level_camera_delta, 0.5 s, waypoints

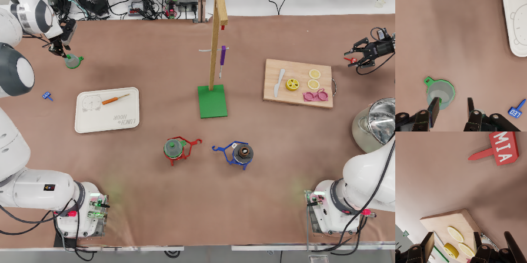R 728 961 739, -76 65 1, 50 60 -62, 56. L -636 898 747, -9 100 0, -16 -2 -99, 40. Camera 1045, -1 93 36, 100 1 0

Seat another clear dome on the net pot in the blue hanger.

R532503511482529501499 L463522543500504490501
